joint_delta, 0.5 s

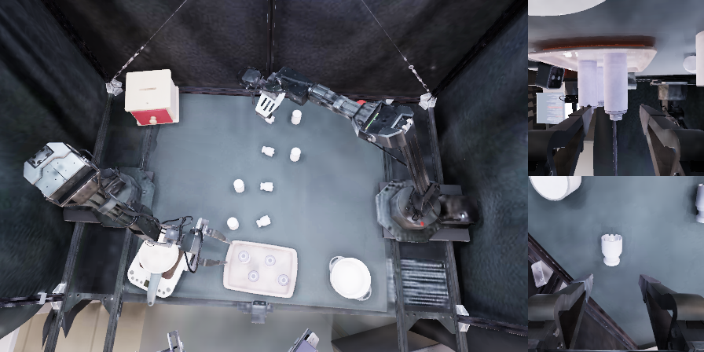R joints -36 38 -26 3 63 -9, 323 6 79, 11 21 -97, -89 46 0, 50. L joints -37 9 60 -33 -52 13, -164 103 77, -17 -92 -35, 98 -19 1, 50. Camera -235 -12 1015, 32 1 -95, 5 -100 0

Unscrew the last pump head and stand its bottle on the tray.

R492458545509466492501 L484473519479507514501
